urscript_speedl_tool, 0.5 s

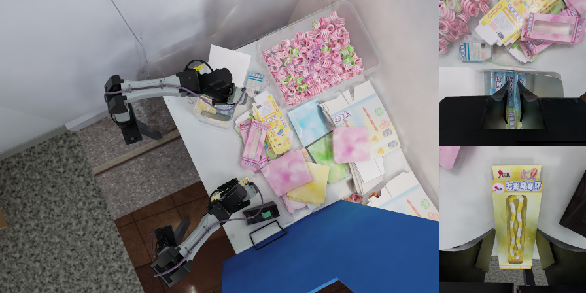R 55 1245 -130, 38 90 23, 50 0 -87, 74. L 42 1090 256, 68 71 -16, -24 1 -97, 13. Camera 1284, 0 100 7, 100 0 0

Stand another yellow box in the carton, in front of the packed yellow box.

speedl(in_tool([0.000, 0.000, 0.000, 0.00, 0.00, 0.00]), a=5) # right
rq_move(79) # right
speedl(in_tool([0.051, 0.057, -0.091, -0.30, 0.03, -0.19]), a=5) # left
rq_move(111) # left
